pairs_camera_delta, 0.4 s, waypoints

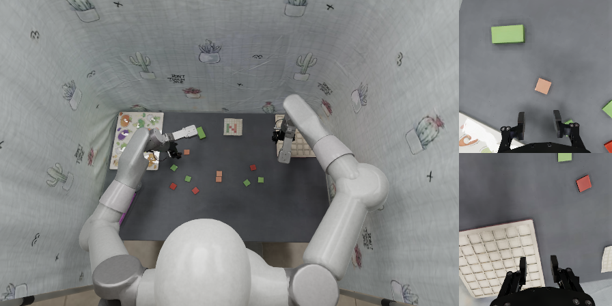R 217 -48 1183, -1 36 93, -99 -13 3, 33. L -229 -17 1229, 20 10 97, 43 89 -18, 40. Camera 1223, 1 -36 -93

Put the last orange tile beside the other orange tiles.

R: position x=+21 y=-11 z=-1 rotation rx=+0.4 ry=+0.4 rz=+0.9 grip=+1 | L: position x=+18 y=+1 z=+23 rotation rx=-5.2 ry=-2.7 rz=+10.2 grip=-1
